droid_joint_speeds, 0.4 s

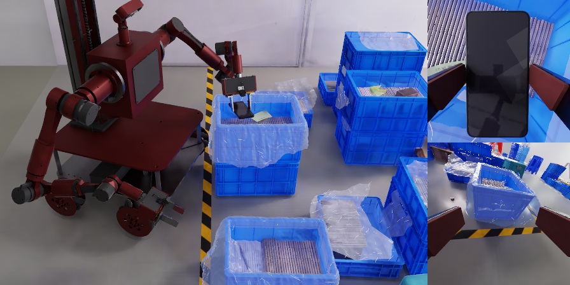R joints 75 -65 -85 -117 21 35 -9, 402 -413 263, 92 6 -39, 16 -96 24, 92. L joints -131 -69 140 -130 -48 106 -24, 453 239 408, 23 -33 -91, -79 -61 2, 79. Camera 959 -1534 1463, -28 78 -56, 94 34 0

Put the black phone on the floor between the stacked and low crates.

[0.76, 0.30, -0.26, 0.09, 1.01, 0.64, 0.06, 0.00, -0.51, -0.40, 0.07, 0.45, -0.34, 0.05, 0.20, 0.59]
